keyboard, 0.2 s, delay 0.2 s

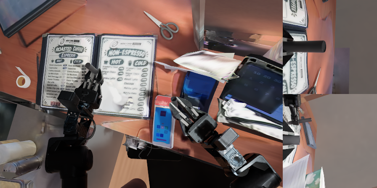R -64 704 30, -68 -5 73, 68 30 66, 17. L -344 771 143, 16 35 92, 98 1 -18, 18. Camera 871, -23 97 9, 97 23 0

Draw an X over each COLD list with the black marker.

R> x16 L> d28 f10 w13 x18
